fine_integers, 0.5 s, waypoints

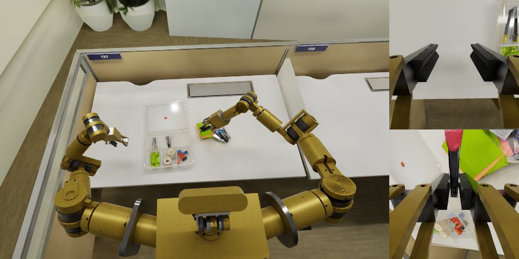R 531 -38 102, 18 46 -87, -50 -72 -48, 13. L 427 446 148, 13 0 -99, -1 -100 0, 49. Camera -86 43 1266, 46 -2 -89, -5 -100 -1
53075,-3797,10224,-25178,7499,-584,1292,42740,44551,14836,31312,-103,2032,4922

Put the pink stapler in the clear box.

43568,3423,12856,-24041,1858,-317,0,42731,44556,14821,31318,-98,2026,4971
